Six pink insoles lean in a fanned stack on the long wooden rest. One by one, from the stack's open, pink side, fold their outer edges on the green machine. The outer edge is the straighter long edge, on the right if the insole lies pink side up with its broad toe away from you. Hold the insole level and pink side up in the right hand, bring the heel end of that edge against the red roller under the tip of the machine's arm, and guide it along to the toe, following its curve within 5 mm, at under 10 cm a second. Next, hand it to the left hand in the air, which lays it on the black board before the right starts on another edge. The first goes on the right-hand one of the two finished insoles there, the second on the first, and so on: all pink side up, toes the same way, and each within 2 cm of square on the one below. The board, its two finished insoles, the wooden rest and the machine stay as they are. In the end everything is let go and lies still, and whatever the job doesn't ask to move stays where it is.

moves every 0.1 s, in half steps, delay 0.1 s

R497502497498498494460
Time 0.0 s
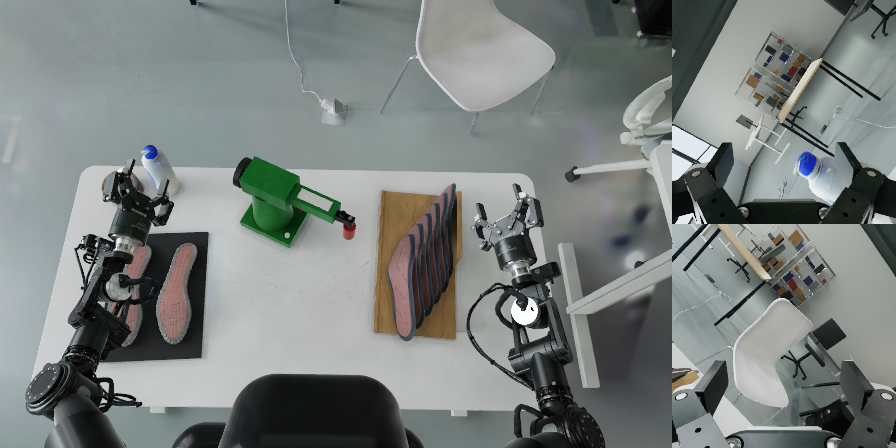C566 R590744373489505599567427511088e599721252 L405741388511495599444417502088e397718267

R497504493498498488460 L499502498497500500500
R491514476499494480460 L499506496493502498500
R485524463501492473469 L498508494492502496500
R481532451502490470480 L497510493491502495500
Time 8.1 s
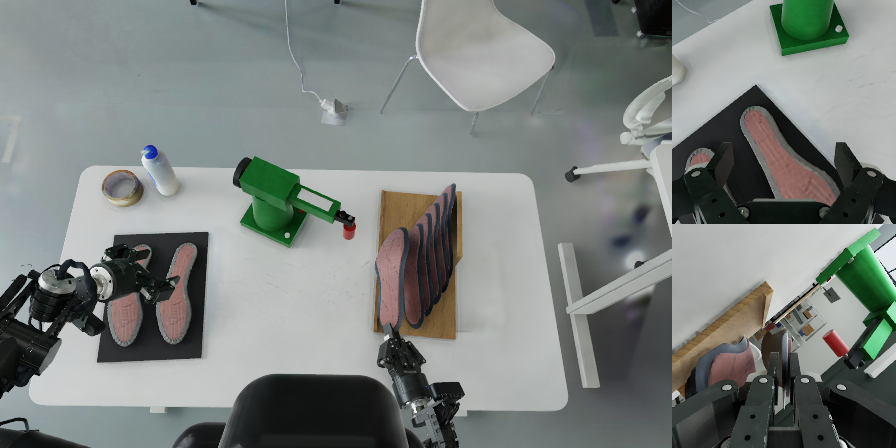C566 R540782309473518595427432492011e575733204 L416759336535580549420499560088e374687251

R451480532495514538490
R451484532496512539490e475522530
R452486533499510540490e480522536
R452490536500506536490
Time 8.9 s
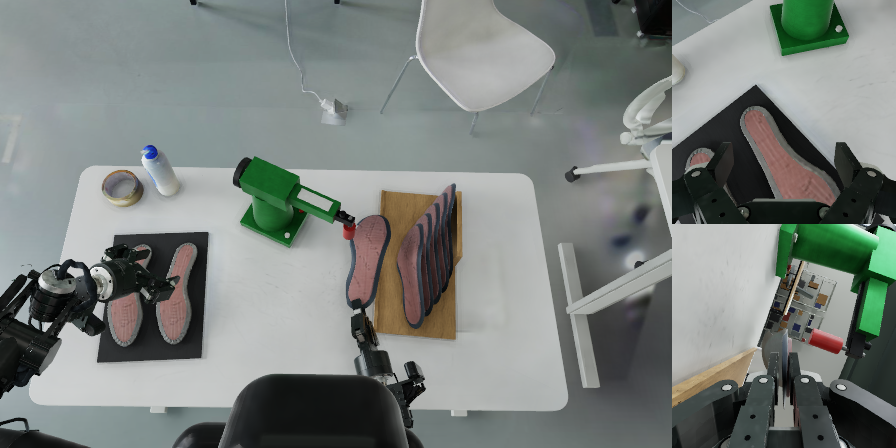C566 R520780321479510597470405504011e561740213 L416759336535580549420499560088e374687251

R460498540501494514490
R460496545500494513490
R458496550497492513490
R456494554499490511490e505506573
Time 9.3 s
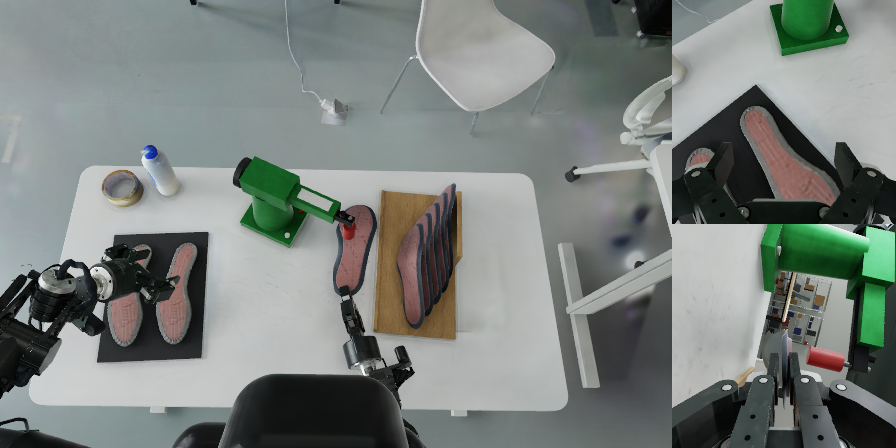C566 R512780329475508596482402504011e559743225 L416759336535580549420499560088e374687251

R458494557498490510490e511502581
R460490555499488506490
R463492556499488506490
R463490556499488506490
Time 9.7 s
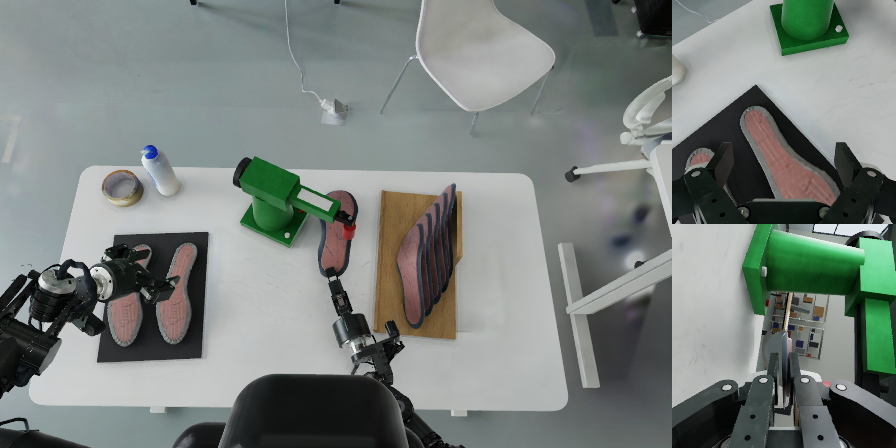C566 R504779340467508594489401505011e559743238 L416759336535580549420499560088e374687251

R466484556501488504490e503486577
R468476556502484506490e508482576
R475472559505484503490
R492480538504492502490
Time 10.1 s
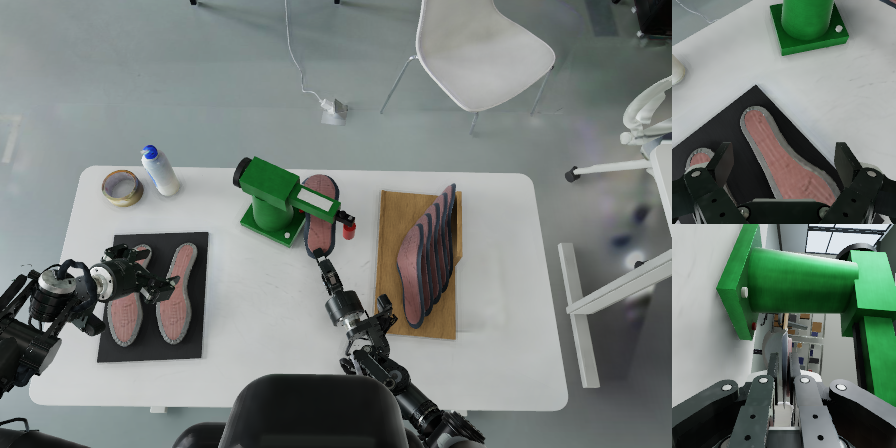C566 R497777349459507591494400505011e558742250 L416759336535580549420499560088e374687251

R501472533507492505490
R505462537509488508490e516480546
R518456542512490508490e520476551
R520460535513490507490
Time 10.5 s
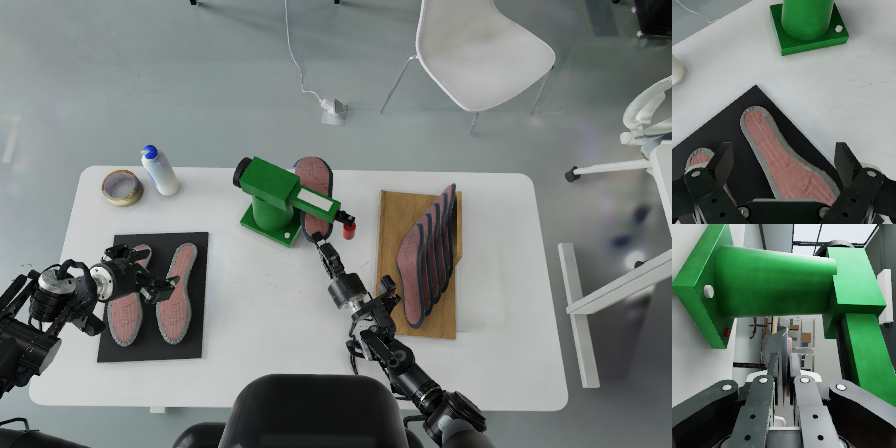C566 R496771357453501588500400501011e559739258 L416759336535580549420499560088e374687251

R519478526508494504490
R514490520503498503490
R508496509
R504498505
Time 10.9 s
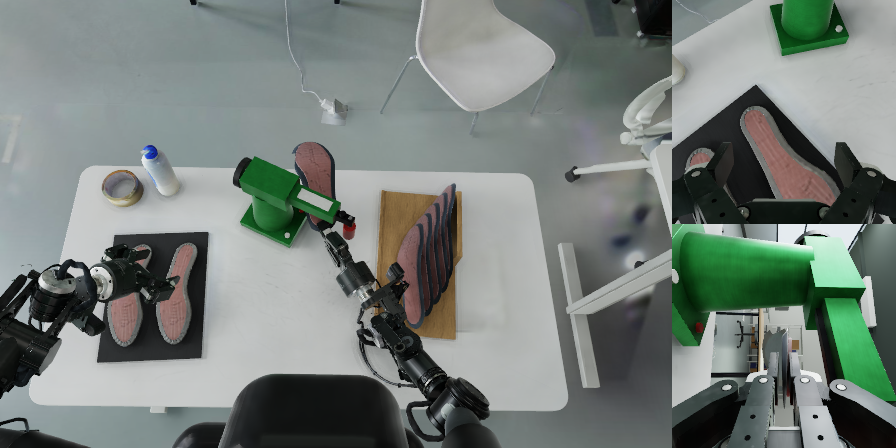C566 R499766362448493585505400495011e560736264 L416759336535580549420499560088e374687251

hold
hold
R507500499
R513500494500502500490
R521504491
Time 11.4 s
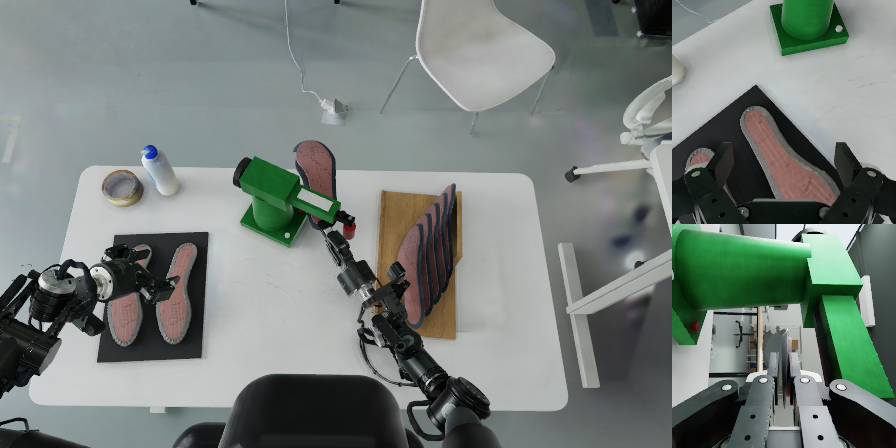C566 R499765363449492585506400495011e560736264 L416759336535580549420499560088e374687251

R524504488498504501490
R520504489 Le499484506
R514504489 Le499482506
R505504481 L500494503
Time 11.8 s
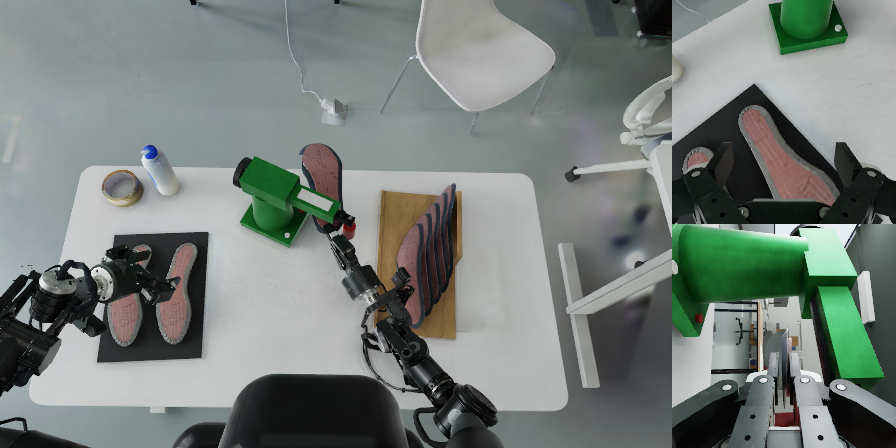C566 R502765360450492586507400495011e563737261 L416759336536580549420499559088e374686252

R497506471 L502498499
R494506467 L502504496
R498506466e521504481
R502506465e522504480
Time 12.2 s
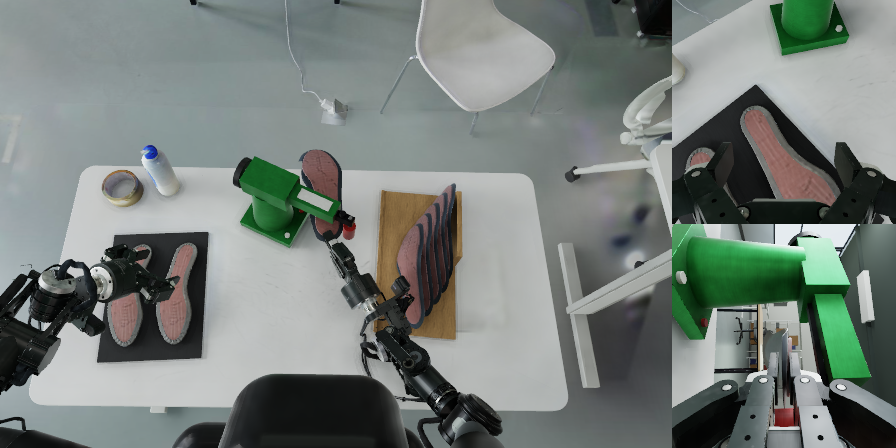C566 R502766356450492586507400495011e565738257 L416759336535580549420499560088e374685252

R505506465499502498490 Le501484507
R506506467 Le501484507
R505508465499504498490 L498496504
R508508465
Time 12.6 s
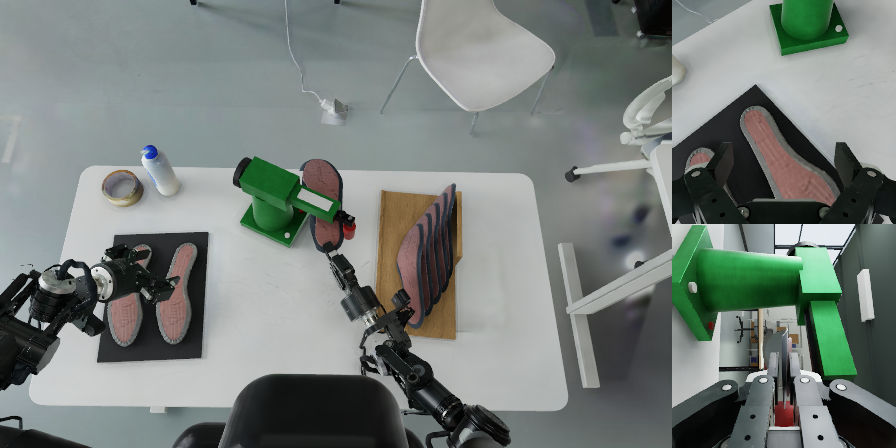C566 R502766349451492587507400495011e569739253 L416759336535580549420499560088e374684252

R508508465500504500490
R509508467
R509508467
R511508466
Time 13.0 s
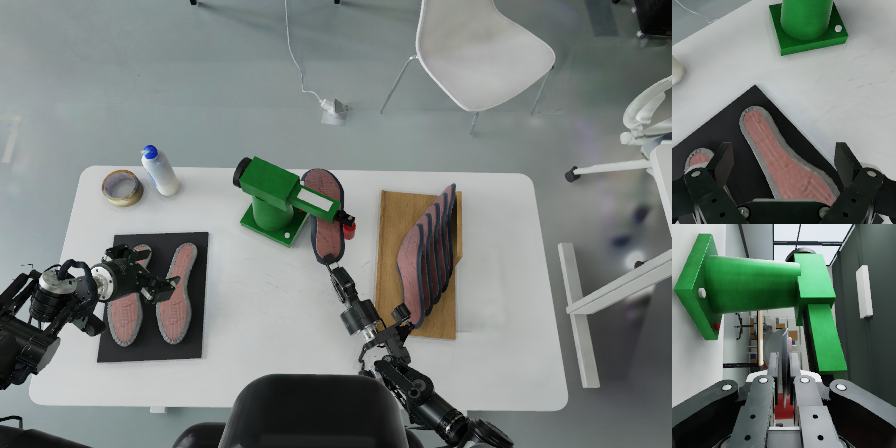C566 R503766342453492588507400494011e570740246 L416759336536580549420499560088e374683253

R511508466
R509508467 Le501486504
R509506467497502500490 Le501486504
R509506467 L498494504
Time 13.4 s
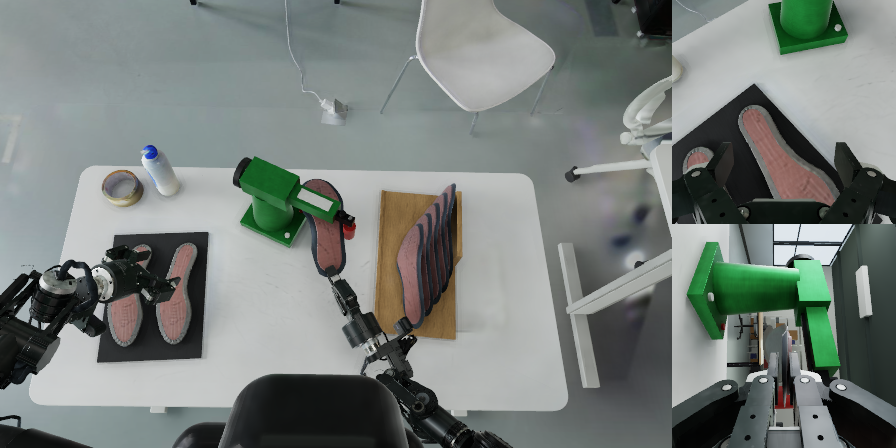C566 R504767335453492588508400495011e573741241 L416759336536580549420499559088e375682253

R509508467
R508508465 L500502497
R508508465
R508506465
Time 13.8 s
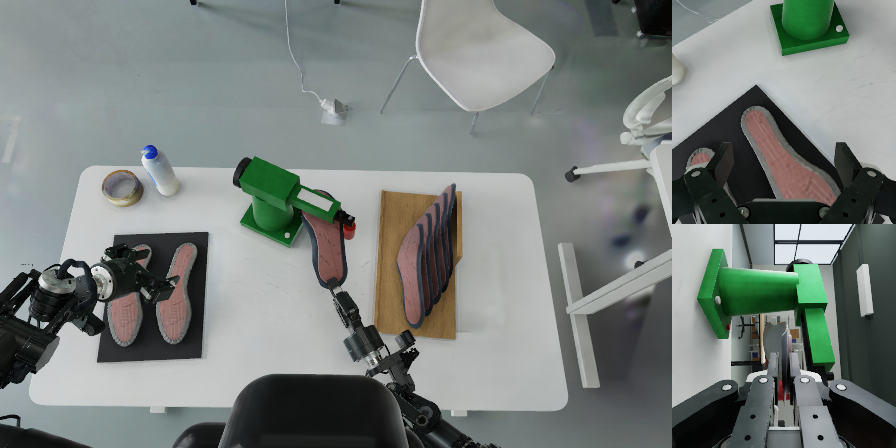C566 R505767328454492588508400495011e575740236 L416759336535580549420499560088e375682253

R508504465500498500490
R511500466
R511500466e508496462
R512498467e507496461
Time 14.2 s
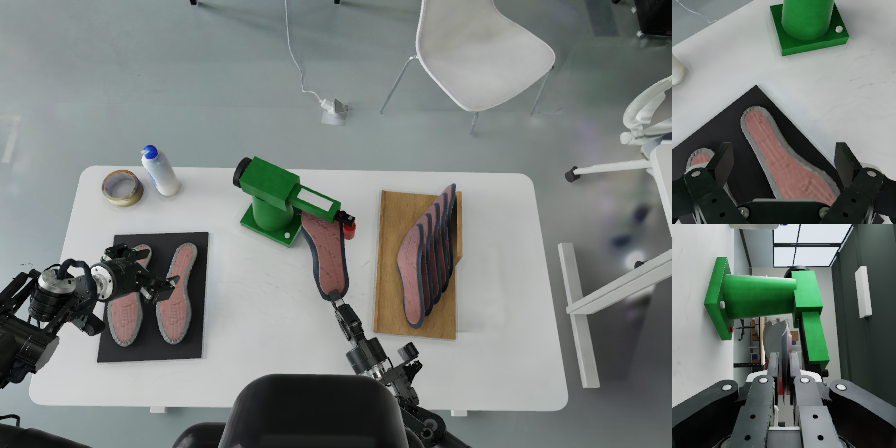C566 R506767322453492588508400495011e577739232 L416759336535580549420499560088e375681253

R513498469 Le501488504
R515494470 Le502488506
R516494469500498500490 L500496503
R517494471
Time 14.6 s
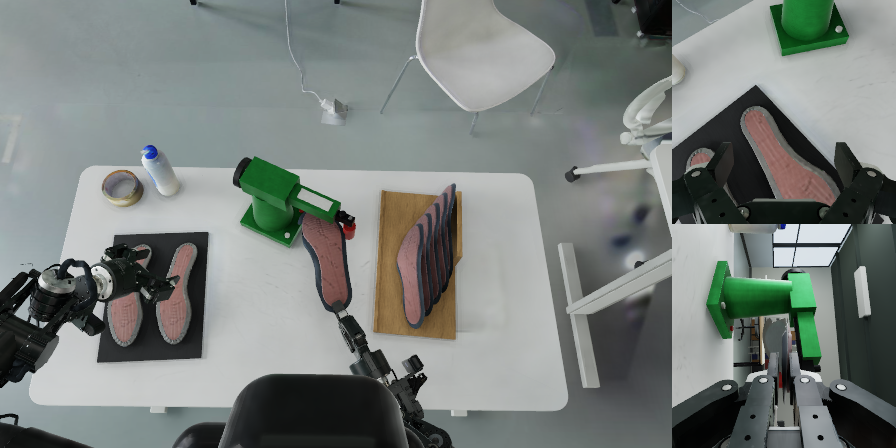C566 R508765316453492588509401495011e579738225 L416759336535580549420499560088e375680254

R519494472e512488464 L500504497
R519492472e510486461 L502502499500504500500
R521494472497500500490 L507500499503508500500
R524494473 L526496497506518501500
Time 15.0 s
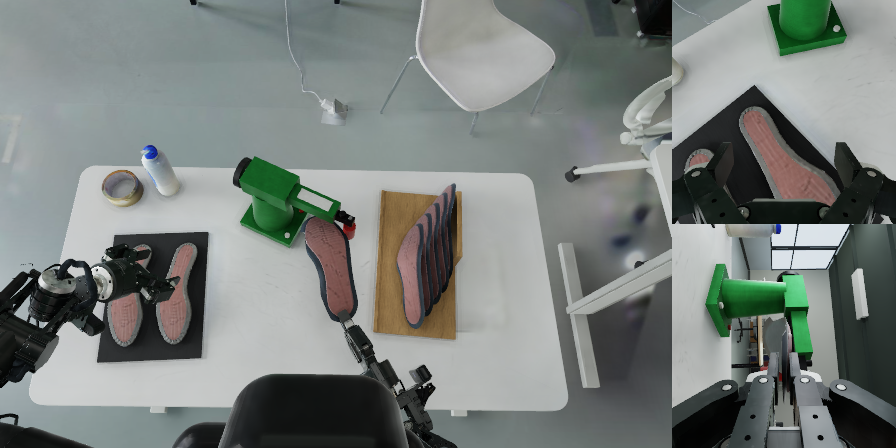C566 R511763310452491587509401495011e582736220 L416759336536579549421499561088e375680254

R525494474 L546494491506528501500
R525494477500498500490 L565492488507534499500
R526492479e509482467 L574492489507538499500
R517496486e499488467 L552494491504526499500
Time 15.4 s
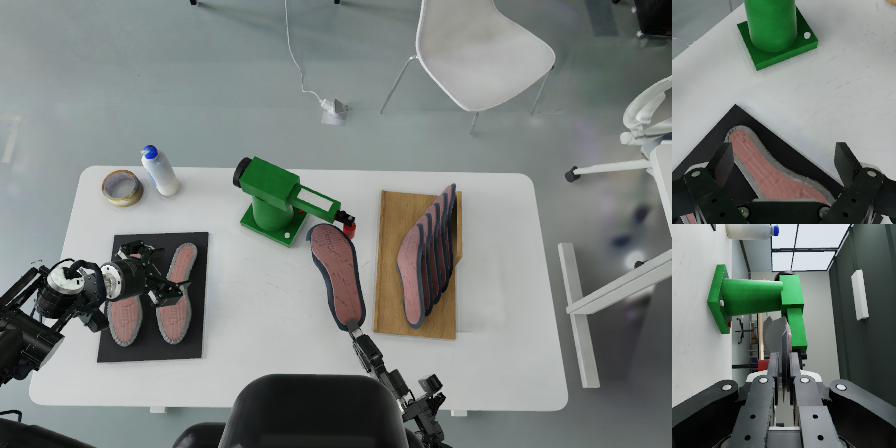C566 R515761305450491586510401495011e586733215 L425758334545578545434495575088e376681256

R517498486 L551492493504524499500
R520496484 L562494488507530499500
R517496486 L554494490506524498500
R518496488499498498490 L554494487504526499500
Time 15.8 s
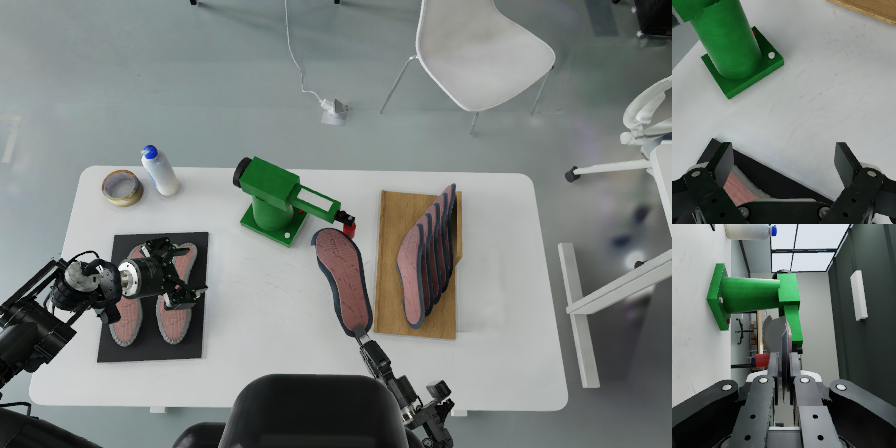C566 R518760302450491586510401495011e587730211 L435756333552576540448491585088e377682259

R524494486e506484475 L566494486506532501500e516496533
R520496489e496488473 L552494491504524499500e513492528
R520498489 L545492492507524499500
R522496490 L552492489507528499500
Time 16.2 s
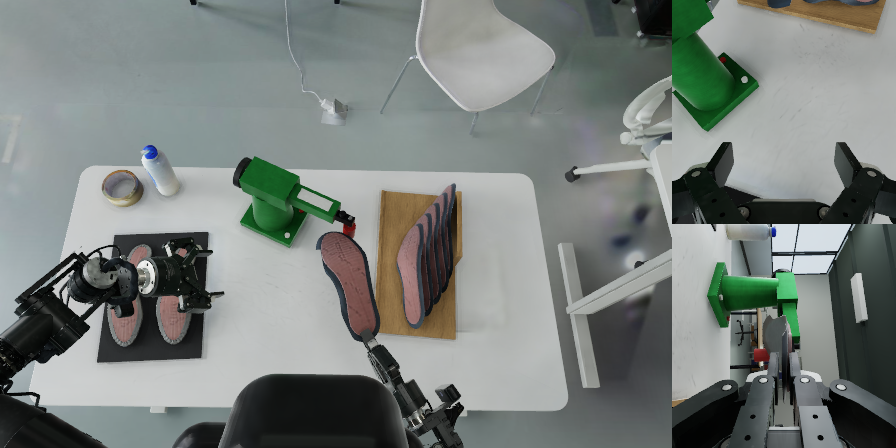C566 R522759300449491586509401496011e588727207 L446755331559574532465488593088e379682265

R530496489 L557494485506528498500
R531496490500498500490 L550496488506526498500
R527496489e501486479 L543498486504524499500e518488529
R523498487e493488472 L543496486506524501500e520484531
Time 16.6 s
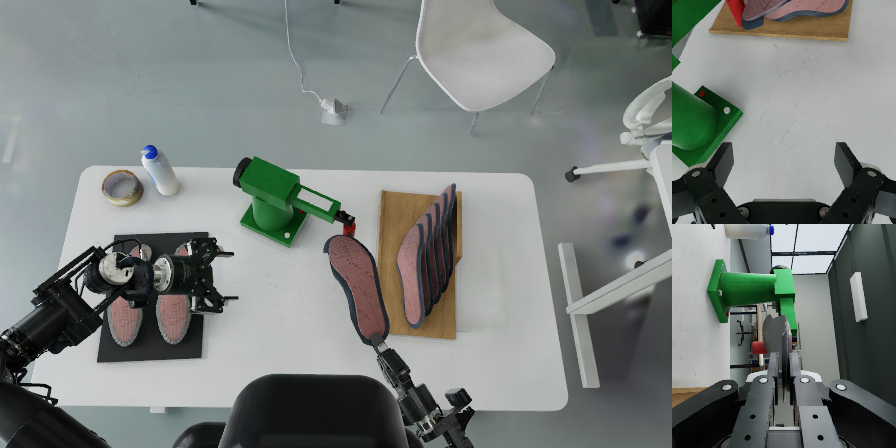C566 R527758298449491585510401496011e591724205 L456754328565572524482484597088e382683269

R504502486497496497490 L545490489508526501500
R487502484497490493490 L547492485507528499500
R475500494494484487490 L549494481506530498500
R468500502493480485490 L551494480509530498500
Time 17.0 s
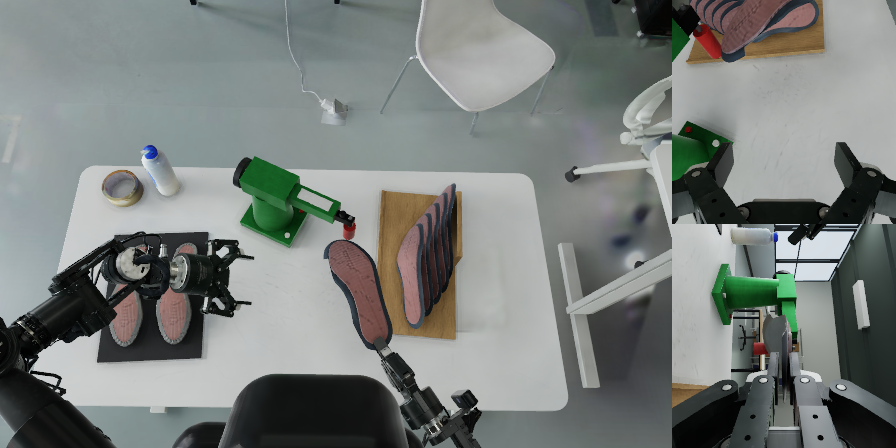C566 R527758296445495583506400498011e591722203 L465752326569571515500479598088e386682275

R465494508496478485490 L555492476509534498500e533478535
R465494508497476484490e516500523 L559492471509536498500e541468541
R465490505504474479490e518500529 L560488475514538499500
R468486505510472477490 L560488472514540499500
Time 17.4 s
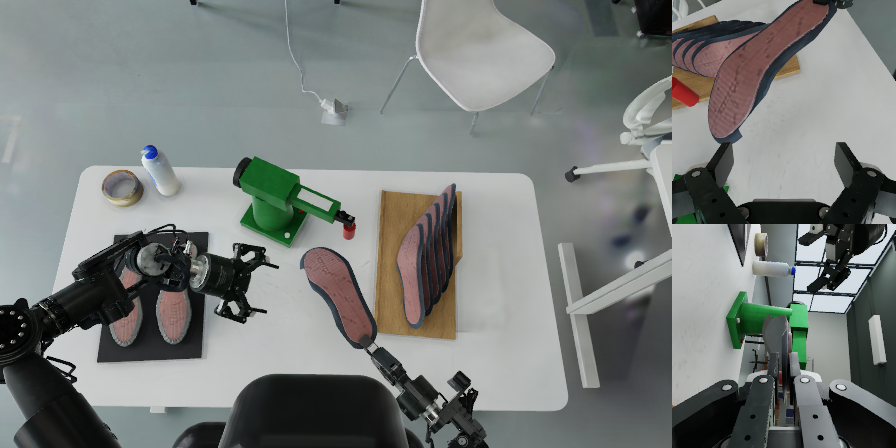C566 R521757297432504573495400501011e596721208 L476751321573568503522472594088e393679281

R473490499514470479490 L557492469512538498500e550474537
R482498497515474483490 L551494471510534500500
R490502498510482487490 L536496481508524501500
R493506498508484491490 L527504483506520501500
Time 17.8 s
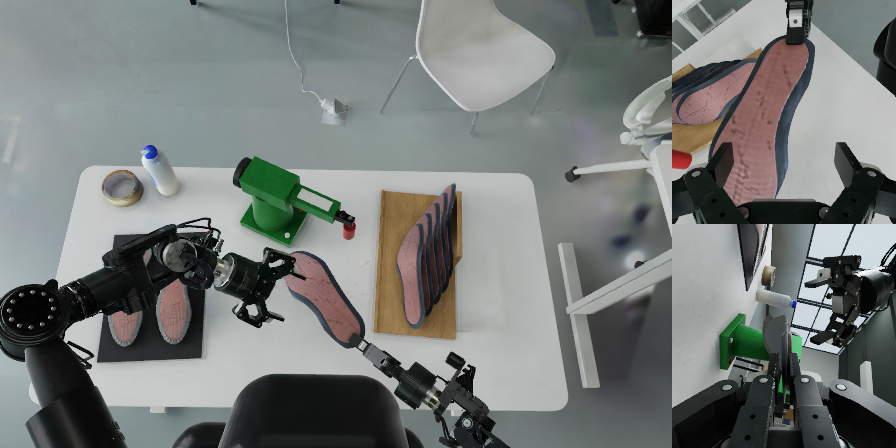C566 R517756297421508561483402491011e599721214 L487749316574567492541465584088e401676287

R493508495507484492490 L524506486506518501500
R496510498507488492490 L523508487506514501500e535478515
R496508498506490495490 L517506489503512500500e534472514
R497506497505492496490 L512504493504512502500
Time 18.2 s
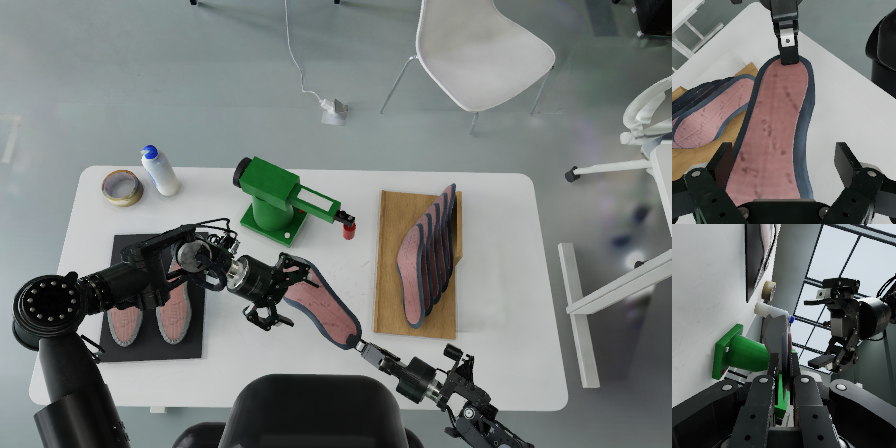C566 R516757298416509553479404484011e601721219 L493750313573567486551461577088e407674291

R499506498502494496490 L507502497504508502500
R500506497502494496490 L506506495
R500506497502494496490 L507508497501506502500e528480509
R499506498502492496490 L508512494501508502500e534478511
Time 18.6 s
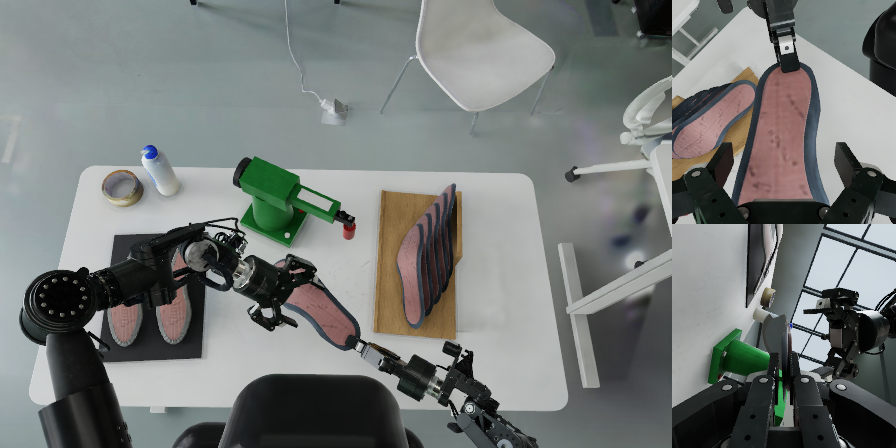C566 R516757298414510550478404481011e602721221 L495750313572567484554460574088e410673292

R499504498502494496490 L506508498504506502500
L502504499
L499504498
L496502498
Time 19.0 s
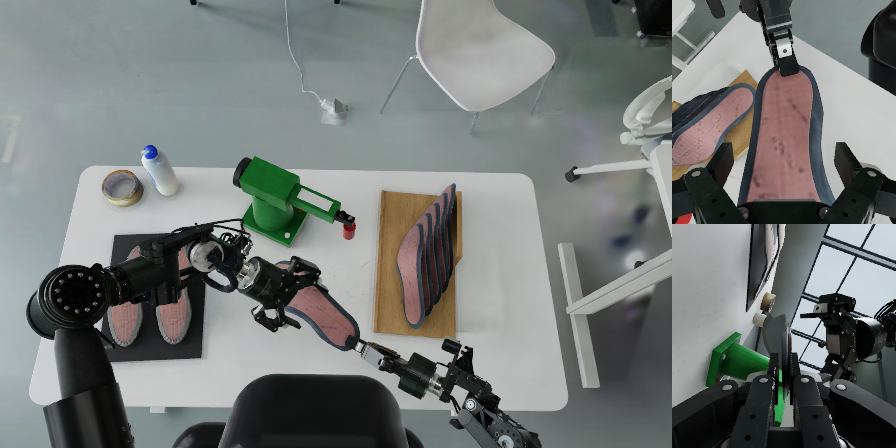C566 R516758298412511547477405479011e602721223 L496751312572567482556459572088e414670293

L496502498
L496502498
L496502501
L497502500
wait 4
L506506498
L513514497
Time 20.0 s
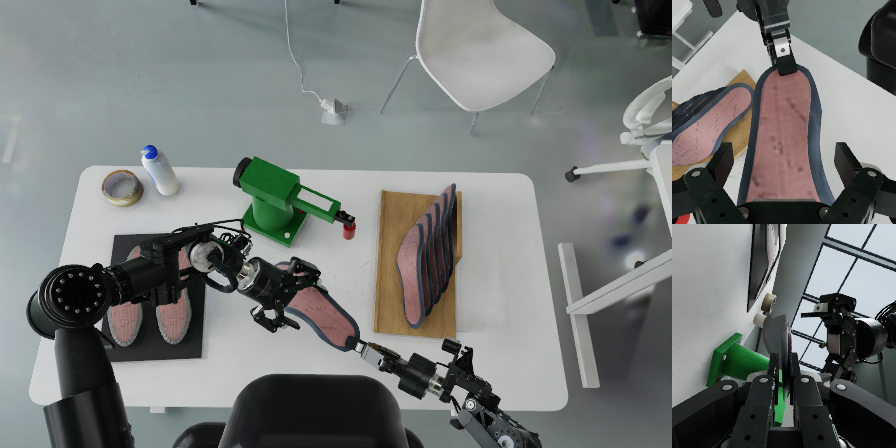C566 R516758297412511547477405479011e602721223 L496752312571568482556460572088e414670293

L518520493
L518522493e529500507
L516520495e532496508
L517516496
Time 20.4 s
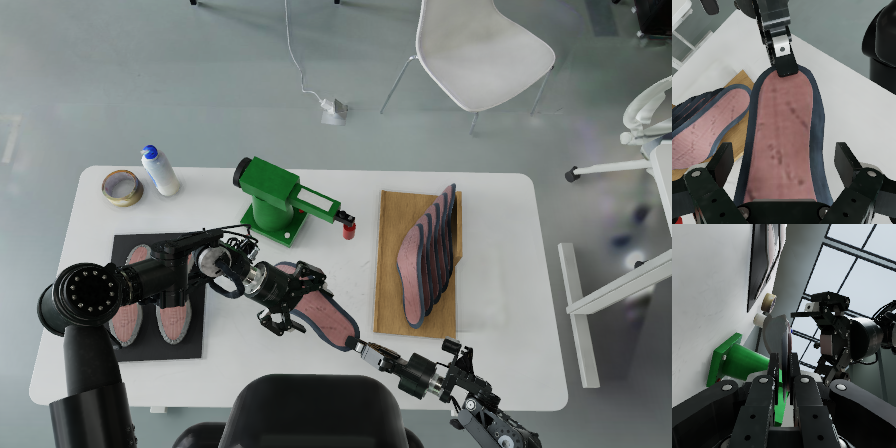C566 R516758297412511547477405479011e602721223 L499755311572567482556460572088e418671294

L512508498500500500465
L503504497500500500465
L500502500500500500476
L502504499500500500485e517488502
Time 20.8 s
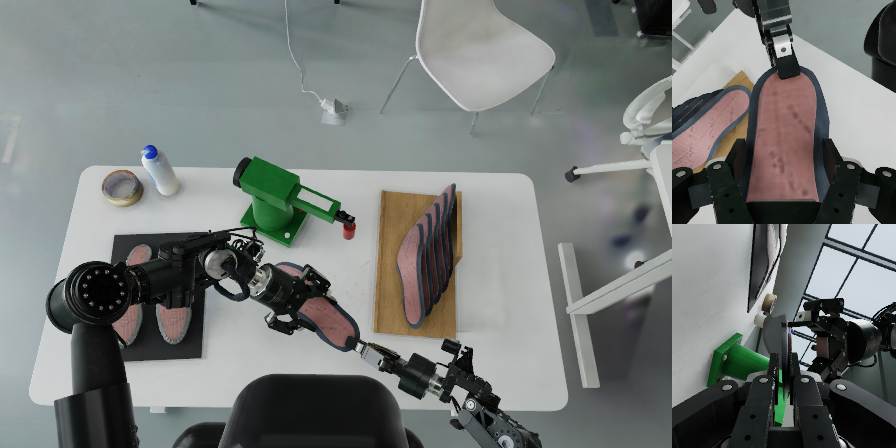C566 R516758297412512547476405479011e602721223 L501756311572568482556459572068e420671295

R500500500501500502516 L502502499500500500485e518486501
R500498500501500502516 L500502500500500500485
R503500500500500500513 L489502506497494500490
R506502498 L482504512496488501490
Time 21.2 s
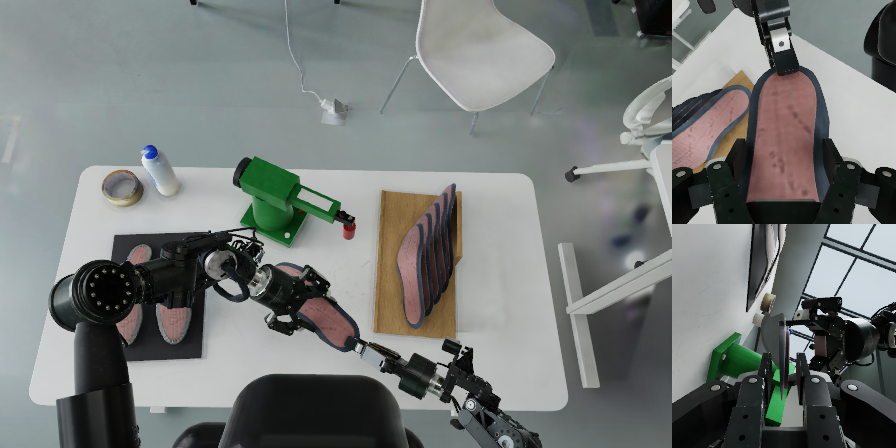C566 R516758297412511547477405479022e602721223 L501757310572567482556459572068e422670295

R513506497502504496500 L468506521494478502490
R519508498504506492500 L459510525493470501490
R523514500505506491500 L453512531491466502490e472490491
R525518503505508491500 L453514531488464502490e474490490
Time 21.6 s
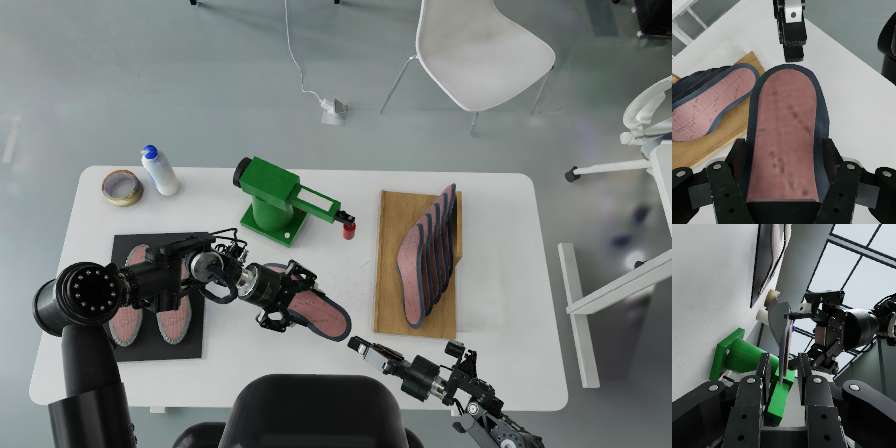C566 R518758297414512549474406478025e603719221 L496758314573567490546462580068e417669294

R528524503506510488500 L454512532490462503490
R531528503507510487500 L454512532490460503490
R532528505507510487500 L454514529490462503490
R532530505507512487500 L453514528491462502490
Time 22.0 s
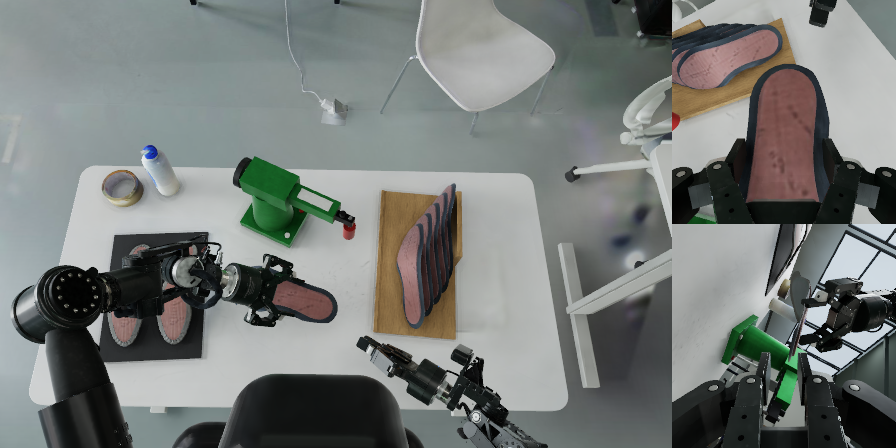C566 R524762298419517556464410475025e603718218 L486761321572569506520471593068e411668292

R534530504507512487500 L450514527490462500490
R531530503506512488500 L450514527488462502490
R531528503506510488500 L449516529490462503490
R531528500506510488500 L449516526491462502490
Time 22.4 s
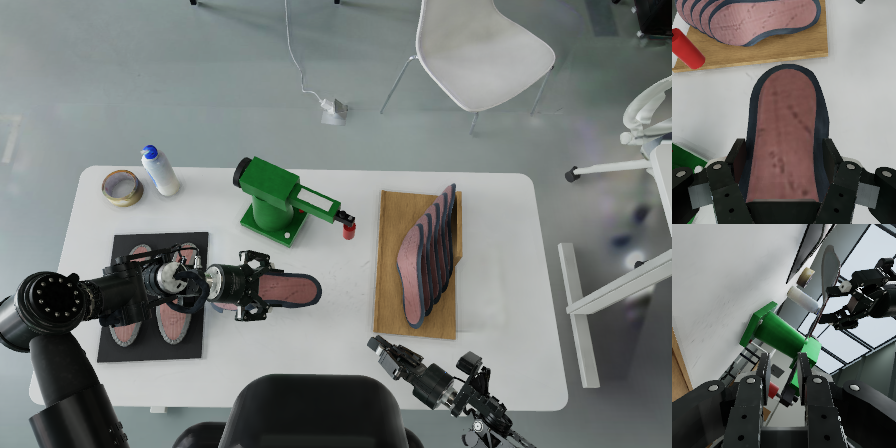C566 R529767299424520562455415473025e603717216 L477763326569570518498477597068e406668290

R531528500506510488500 L445516524491460502490e468508482
R530528499506510488500 L442516524490462500490
R533528499507512487500 L442514524492462499490
R533526496506512488500 L439516523490460500490
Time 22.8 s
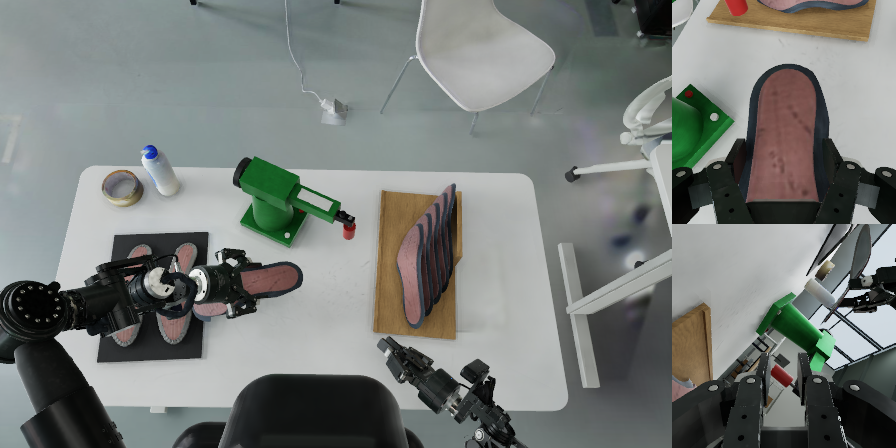C566 R535771299431523568446420473025e602717213 L467766331561573531472483594068e400669286

R532526498506510488500 L440516521490460500490
R532526498506510488500 L438516519491462502490
R533524499506512488500 L437516517491462502490
R533522499507512487500 L437514517492462499490
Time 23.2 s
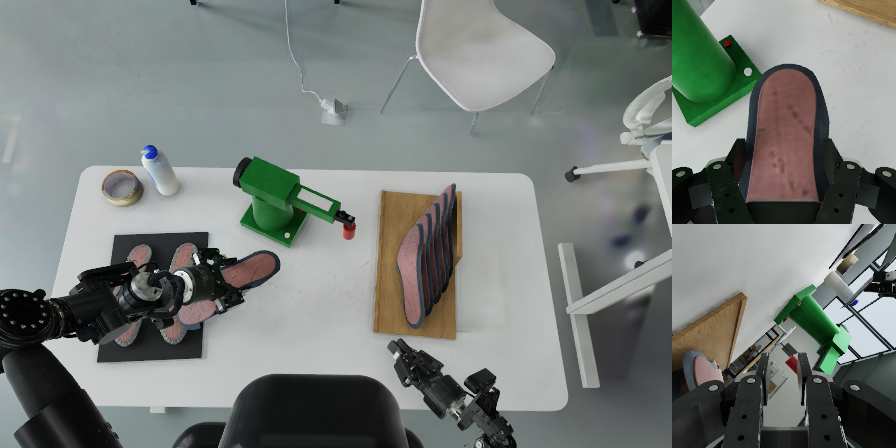C566 R543776299439526575436428473025e601717210 L454770335549576543444489582068e396670283

R534522501506512485500 L437514517492462499490
R532522502506512485500 L436514516493462501490
R532518505507512487500 L436514516493460501490
R532518508507512487500 L439514513490460500490
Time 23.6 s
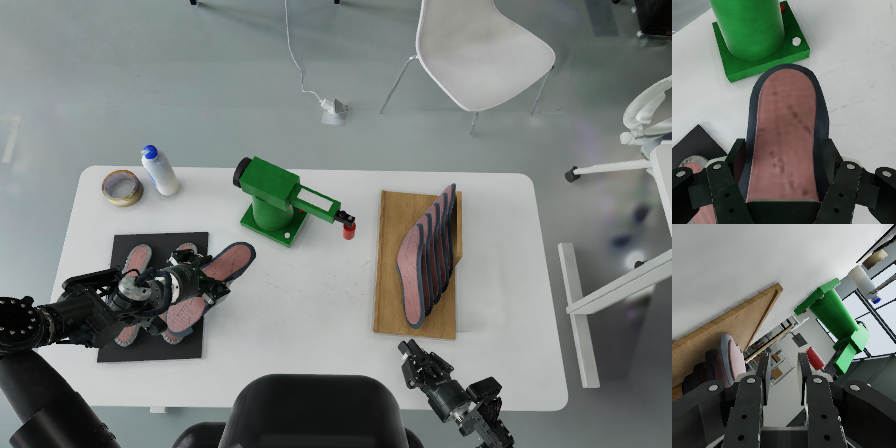C566 R549779300449527581427436475025e599718208 L441772339536579550424494564068e393671281

R530516509506514485500 L440514512491462502490
R527514511506514485500 L437512515494462502490e484512487
R524514514507512487500 L439514511493462501490e484514487
R524514517507512487500 L439516508491462502490
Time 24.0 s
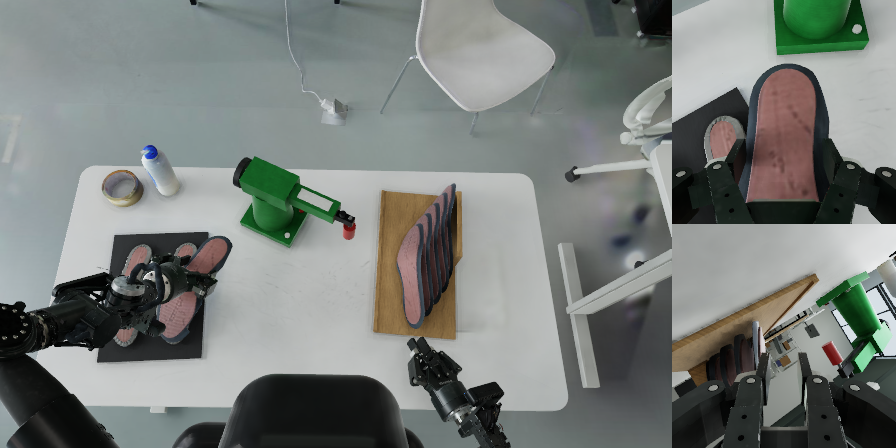C566 R555782302459528587419445479025e597719206 L430775341522582553409497542068e391672279

R513510510504508492500 L464510506496478501490
R508508509503506495500 L469510507497482500490
R509510508505506493500 L467512506496476501490
R508508509503504495500 L465512505494476502490
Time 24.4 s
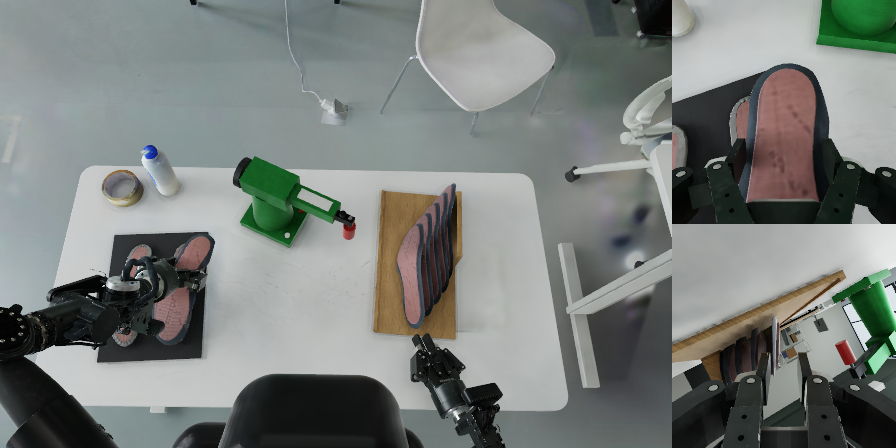C566 R558783304465527590415451482025e594722206 L423777342514584553404499527068e390674278

R503508507502504496500e477514490 L478512505496482501490
R502508506e474514487 L480514504497484503490
R501510502499502498500 L484512503498486501490
R501508502500502497500 L487510503497488500490
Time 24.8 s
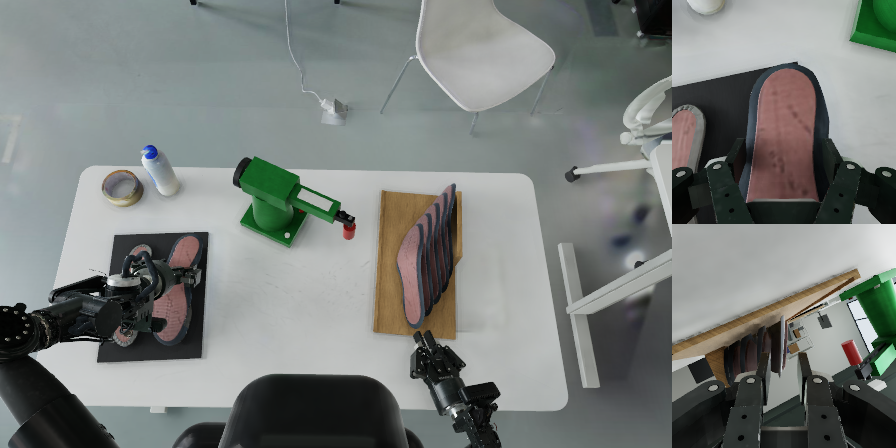C566 R559784306469526591413454484025e591724205 L418780343505586551401498512068e390676279

R501506502 L487508503498490501490
R501506502 L490510503498492501490
R500506503500502497500 L493514501498490501490
R498506501e486508496 L494512499498492501490
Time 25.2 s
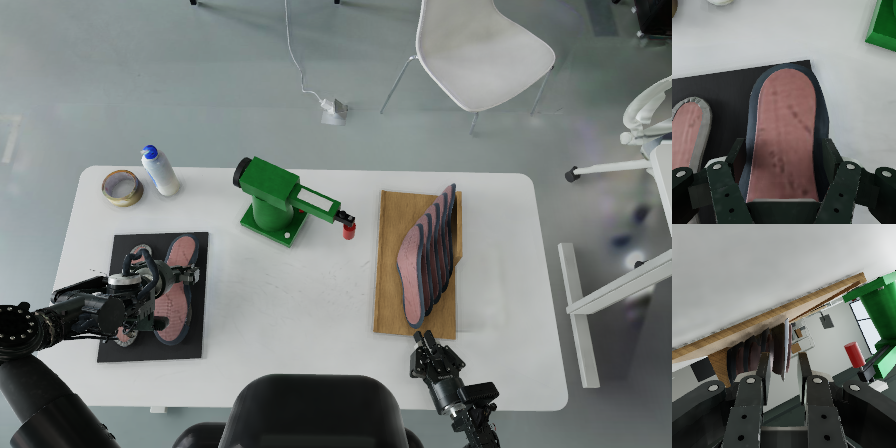C566 R559785306470526592412455484025e589725205 L416781343501587550400499505068e391677280

R497504500 L497506500
R500504497 L497502503e496508495
R500504497 Le496508495
L494502499
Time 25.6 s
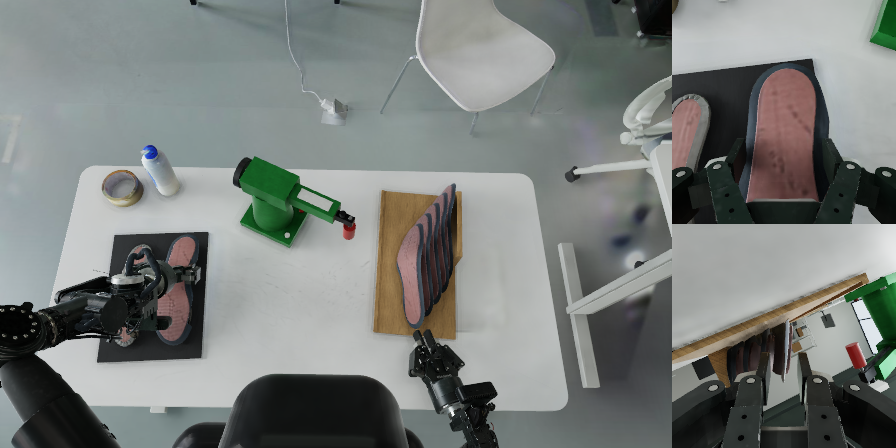C566 R559785307471526592412456485025e588726205 L416782344500587550400499503068e391678280

L494500499
hold
hold
hold
